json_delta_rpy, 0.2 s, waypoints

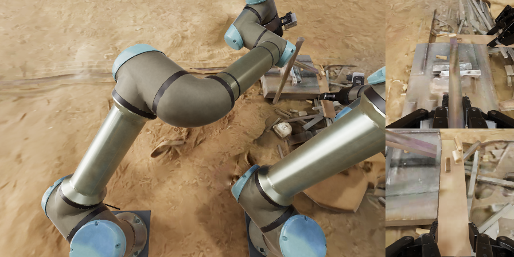R 541 -615 58, 51 -5 -86, -9 -100 1, 45. L 686 -374 177, -3 -58 -81, -100 5 0, 22. Camera 72 23 809, 40 -2 -92, -2 -100 1

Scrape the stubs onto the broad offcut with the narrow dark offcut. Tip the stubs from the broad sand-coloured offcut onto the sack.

{"right": {"position": {"x": 0.0, "y": 0.2, "z": -0.1}, "rotation": {"roll": 0.0, "pitch": 0.0, "yaw": -0.1}, "grip": 0.05}, "left": {"position": {"x": 10.0, "y": 18.8, "z": 30.1}, "rotation": {"roll": 4.7, "pitch": -0.3, "yaw": 1.9}, "grip": 0.00}}
